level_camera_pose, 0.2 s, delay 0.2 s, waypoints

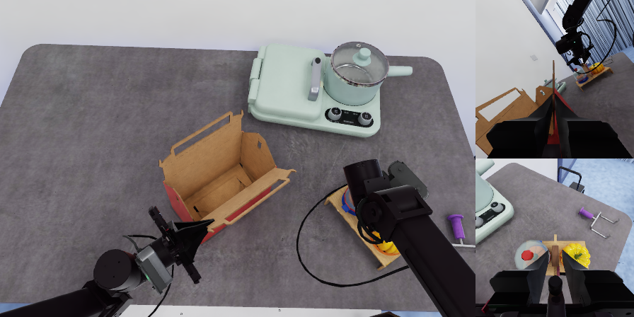R 349 709 275, 53 77 36, 56 1 -83, 25. L -35 656 212, 84 -14 52, 49 60 -63, 3. Camera 850, 3 88 48, 100 -3 0
R587677319553577536556501417025 L491664303584486552549560437003

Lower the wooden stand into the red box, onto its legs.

R587677319553577536556500417025 L493667301587491549534583455000
